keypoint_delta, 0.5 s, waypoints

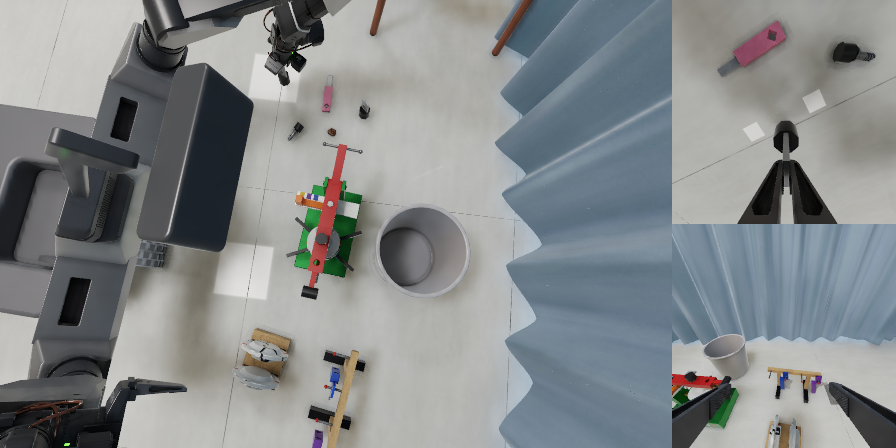R -246 560 -211, 83 55 -11, -13 0 -99, 94. L -165 954 640, -21 96 16, -57 1 -82, 6. Camera 1080, 0 99 16, 100 0 0

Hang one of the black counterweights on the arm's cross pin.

L539398328524498538533499508
